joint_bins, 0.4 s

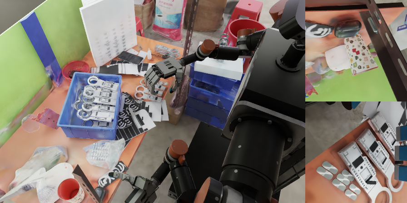R joints 134 -73 -131 -74 -73 -26 116, 449 -132 48, -3 15 -99, -92 -39 -3, 68, tips -101 -54 143, -119 -140 144, -90 -154 141, -63 -170 138. L joints -96 -87 -40 89 95 -130 31, 386 485 148, 94 2 -33, -13 95 -30, 144, tips -105 35 147, -157 204 127, -127 222 126, -95 234 127. Camera 128 617 1039, 28 -53 -80, -88 -47 0

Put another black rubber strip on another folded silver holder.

129 128 129 131 133 126 123 125 128 128 128 128 128 128 128 128 128 128 128 128 128 128 128 128 128 128 128 254 128 128 128 128 128 128 128 128 128 128 128 128
